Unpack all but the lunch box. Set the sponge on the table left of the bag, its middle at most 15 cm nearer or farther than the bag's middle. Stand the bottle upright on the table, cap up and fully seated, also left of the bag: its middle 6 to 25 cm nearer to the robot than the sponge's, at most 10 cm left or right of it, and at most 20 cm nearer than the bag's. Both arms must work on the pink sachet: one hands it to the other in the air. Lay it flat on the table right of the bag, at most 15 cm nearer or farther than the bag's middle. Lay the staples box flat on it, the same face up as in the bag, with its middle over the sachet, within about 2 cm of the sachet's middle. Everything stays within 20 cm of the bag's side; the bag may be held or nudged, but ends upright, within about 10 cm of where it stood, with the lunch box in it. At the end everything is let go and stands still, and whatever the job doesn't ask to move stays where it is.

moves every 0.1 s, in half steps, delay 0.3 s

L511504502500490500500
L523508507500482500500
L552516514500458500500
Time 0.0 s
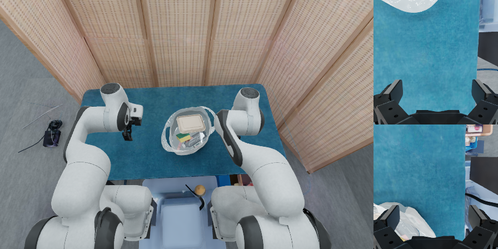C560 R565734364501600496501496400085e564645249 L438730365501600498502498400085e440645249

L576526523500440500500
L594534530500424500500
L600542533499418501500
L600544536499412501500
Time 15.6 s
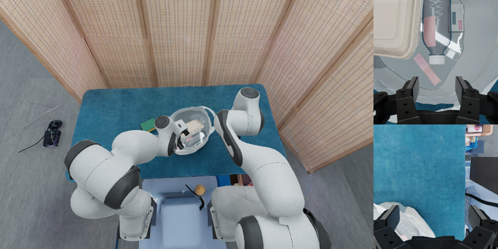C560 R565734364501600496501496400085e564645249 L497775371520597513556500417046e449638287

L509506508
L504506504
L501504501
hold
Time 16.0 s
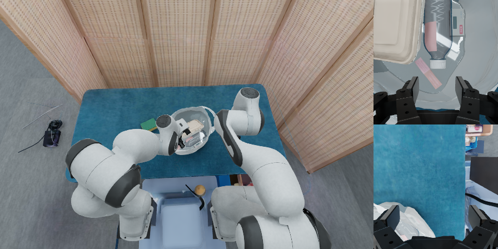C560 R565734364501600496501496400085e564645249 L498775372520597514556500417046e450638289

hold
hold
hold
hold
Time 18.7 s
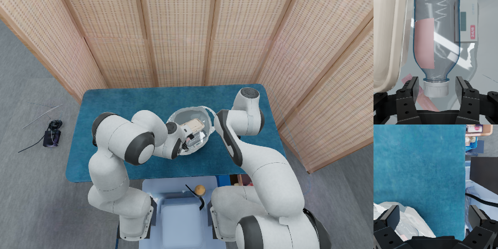C560 R565734364501600496501496400085e564645249 L504797376520597514557500418046e456647318

L500502500500502500466
L500500500500502500470
L499500499500500500471
L499500499500500500471
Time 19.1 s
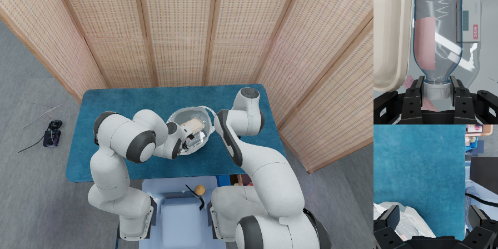C560 R565734364501600496501496400085e564645249 L504798376520597514557500418029e456648320

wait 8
L498484496495500506490
L498466493491500513490
L495420485479500529490
L493374475470500543490
L490328467465498552490
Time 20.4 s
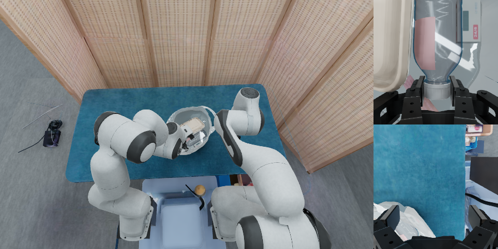C560 R565734364501600496501496400085e564645249 L504798377519597514556501417029e457647318

L484298464465496554490
L467290473468498557490
L454296483469500558490
L434312505476512559490
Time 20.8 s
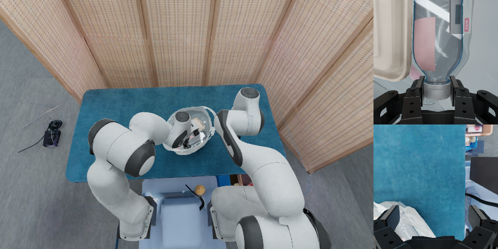C560 R565734364501600496501496400085e564645249 L503786374498600498554499416029e456643308

L422328521482524562490
L413340535488532562490
L407346540488540562490
L399362538485544562490
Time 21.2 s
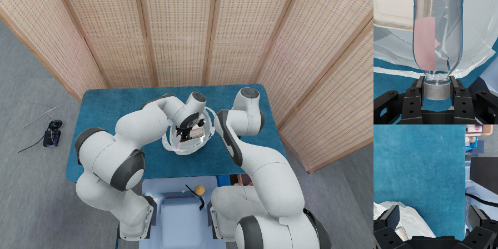C560 R565734364501600496501496400085e564645249 L496757372469594485551503414029e451639299

L389378534484546563490
L379410521484546566490
L373436510484546566490
L371468494484548566490
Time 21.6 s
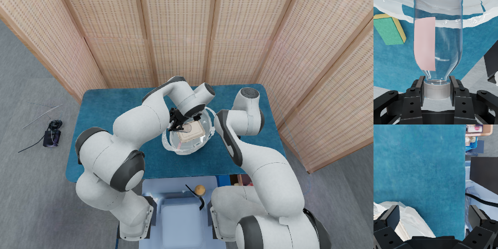C560 R565734364501600496501496400085e564645249 L480736379439579491531512406029e451639299

L367490480484548566490
L372520469485546565490
L379540464488542559490
L410578468488536549490
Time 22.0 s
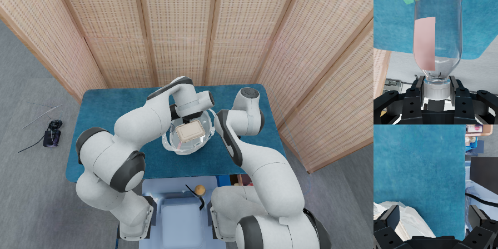C560 R565734364501600496501496400085e564645249 L463729385416555504503512401029e452639298

L443610476492532539490
L472616486497522524490
L490612493501512514490
L497586500503504508490
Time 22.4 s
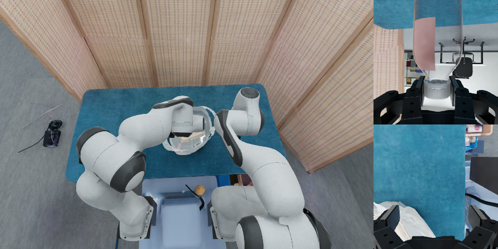C560 R565734364501600496501496400085e564645249 L447738382406529519480502402029e453640300

L499560504504500504490
L500530508506500503490
L502510513506500500490
L502498513507498498490
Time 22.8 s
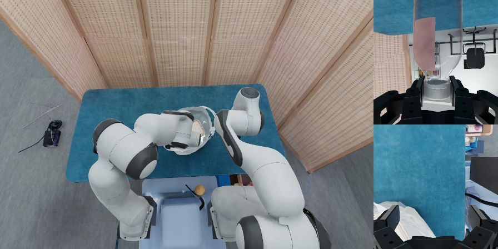C560 R565734364501600496501496400085e564645249 L444756379406522526473497404029e460644308

L501494511507498498490
L499494510507498498490
L499496507506498500490
L497494506506498500490
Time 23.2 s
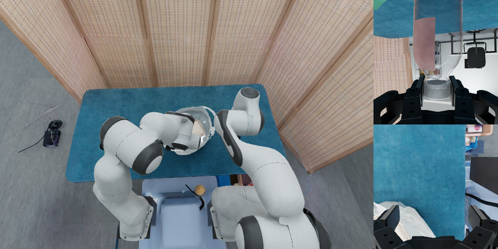C560 R565734364501600496501496400085e564645249 L444760380406522526472497404029e463646312

L497494506506498500490
L499492507506498500490
L499492507506498500490
L499492507506498500490
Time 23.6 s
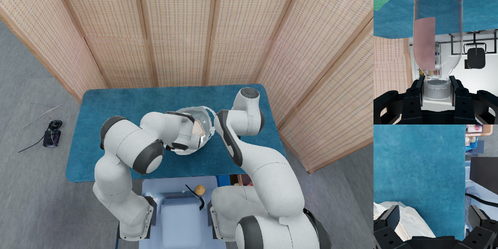C560 R565734364501600496501496400085e564645249 L444761380406522526473498404029e463646313

L497492506
L499492504
L499494501
L500494500
L499496499
L499496499
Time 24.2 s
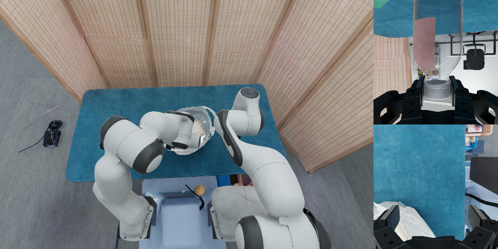C560 R565734364501600496501496400085e564645249 L444761381406522526473500404029e463646313

L499496499
L500496497
L500496497
L500496497
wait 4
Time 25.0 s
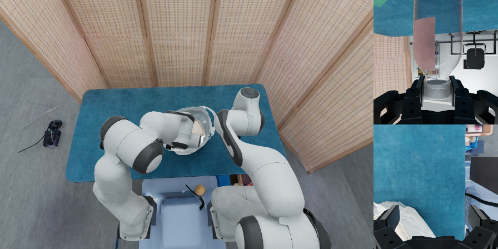C560 R565734364501600496501496400085e564645249 L444760381406522526473500404029e463646313

L499500499500500500533
L499500499500500500533
L499500499500500500533
L500500500500500500525
L500500500500500500517
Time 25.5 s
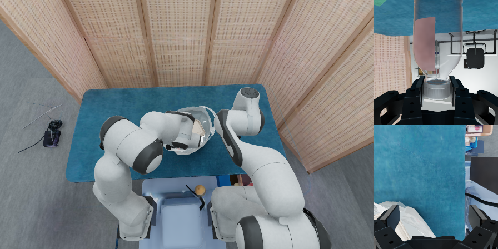C560 R565734364501600496501496400085e564645249 L444760381406521526473500404033e463646313

L500500500500500500508
hold
hold
hold
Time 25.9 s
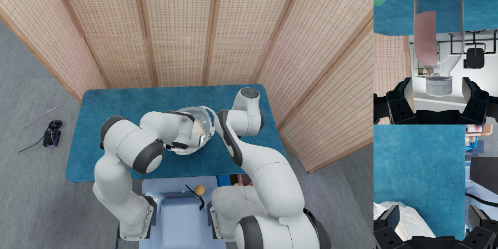C560 R565734364501600496501496400085e564645249 L444760381406521526473500404062e463646313

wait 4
L512490495
L525482493
L559464485503498497469
L588448477503494494469
L595456475510478477472
L589468478516464461481
L573484485521454449490
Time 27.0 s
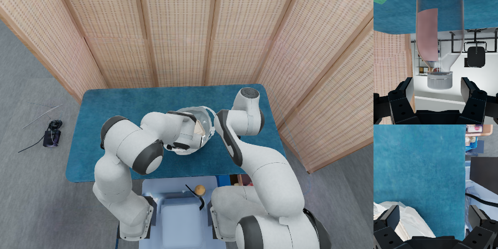C560 R565734364501600496501496400085e564645249 L447758380406520527473501404054e463646312

L562494491525446445500
L559504494527444443500
L562514497526444440500
L565518496528444439500
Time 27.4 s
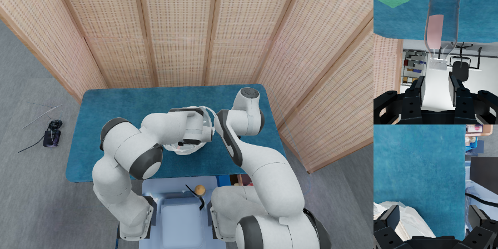C560 R565734364501600496501496400085e564645249 L460753377407533515488513401030e463645309

L568518496529446438500
L569514498531446439500
L571512496531446439500
L571508496531446439500
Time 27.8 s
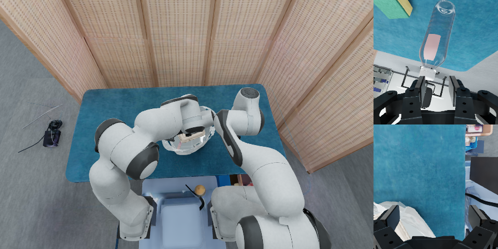C560 R565734364501600496501496400085e564645249 L468755376417556497520525405030e460644308

L571506496531446439500
L569508495532446440500
L566508492532446440500
L560510490532446440500
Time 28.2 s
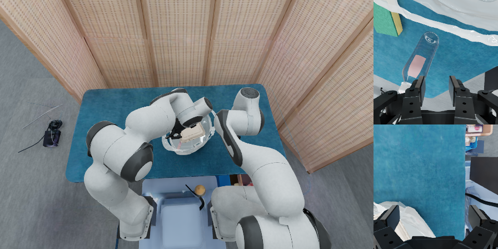C560 R565734364501600496501496400085e564645249 L478757376438577487551528419030e456642305

L556512488532446440500
L549514487532446440500
L543516488532446440500
L542544489527456452500
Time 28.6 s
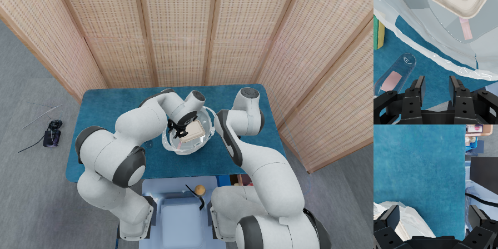C560 R565734364501600496501496400085e564645249 L488759377464593487577521440030e451640300

L540570488522466463500
L528594490514478475500
L519610493509488484500
L514594499504492490500
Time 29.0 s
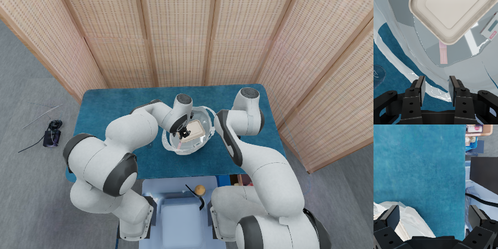C560 R565734364501600496501496400085e564645249 L495764376491599495593507463030e447638295

L513576506504494493500
L515544511503496494500
L515518513504496493500
L515502513504496493500
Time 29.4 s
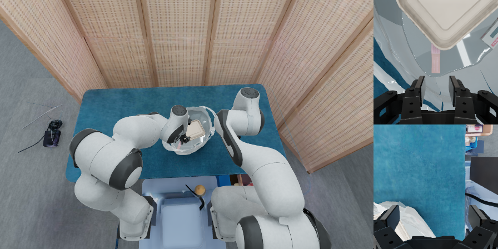C560 R565734364501600496501496400085e564645249 L496778373497600498595502468030e449639299

L515494513505496494500
L515494513505498494500
L515494513505498494500
L512496511504498496500
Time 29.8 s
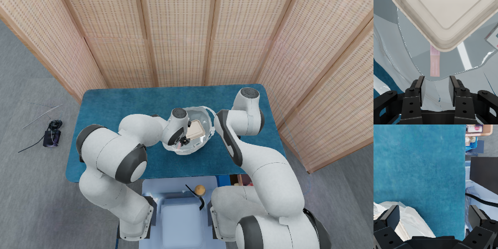C560 R565734364501600496501496400085e564645249 L496783373497600498595502469030e452640303

L509498505
L506498503
hold
hold
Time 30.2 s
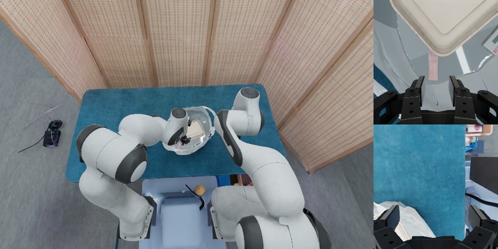C560 R565734364501600496501496400085e564645249 L497782375499600500595501470030e452640303

hold
hold
hold
hold
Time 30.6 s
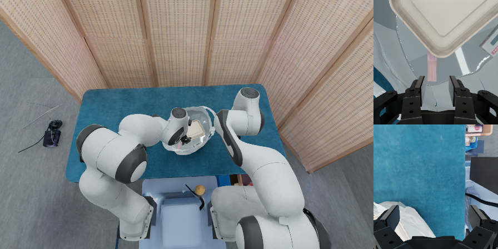C560 R565734364501600496501496400085e564645249 L498782375500600500595500470030e452641303

hold
L493516502
L490530502
L486562504500502500500
L482588505
L480596504
L482594502
L486570504
L490546505
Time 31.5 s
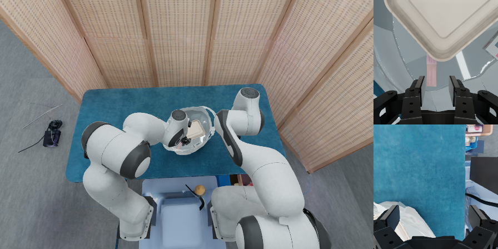C560 R565734364501600496501496400085e564645249 L498788375500600501595500470030e454642307

L492528509
L495516512
L495512512
L493512510
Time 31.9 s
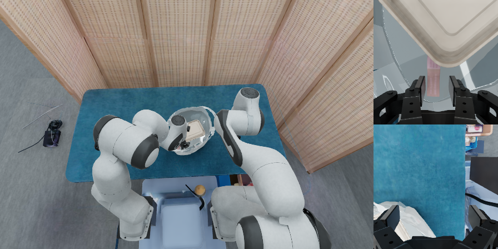C560 R565734364501600496501496400085e564645249 L496798374500600500596500471030e459646315

L492514509
L492514509
L492512509
L492510509
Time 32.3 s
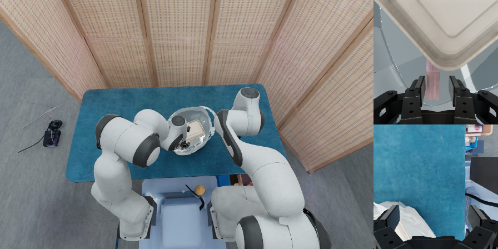C560 R565734364501600496501496400085e564645249 L497800375500600500596500471030e460647316

L492508509
L492506509
L493506507
L493506507
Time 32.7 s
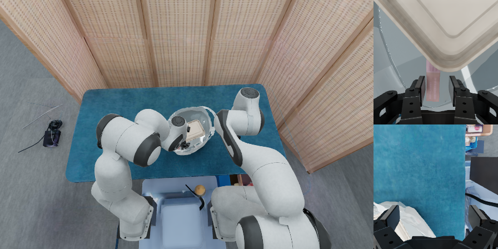C560 R565734364501600496501496400085e564645249 L497800375500600500596500471030e460647317

L493506505
L496506502
L496506499
L496506499
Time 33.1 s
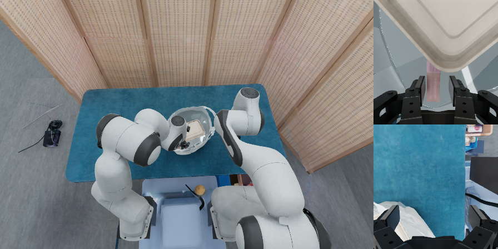C560 R565734364501600496501496400085e564645249 L496800375500600500595500469030e460648317

L496506499
L496506499
L496506499
L497506497
L497506497
L497506497
L497506497
L497506497499502501469
L497506497499502501469
L497508497499500501472
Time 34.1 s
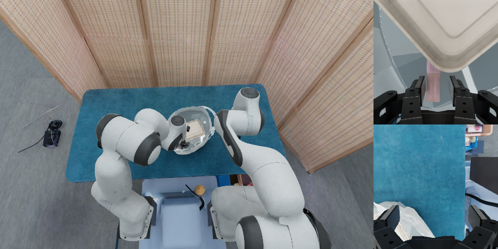C560 R565734364501600496501496400085e564645249 L496801376500600501595500469030e460648317

L497508495499500501481
L497508495497500500485
L497508495497500500486
L497508495497500500486
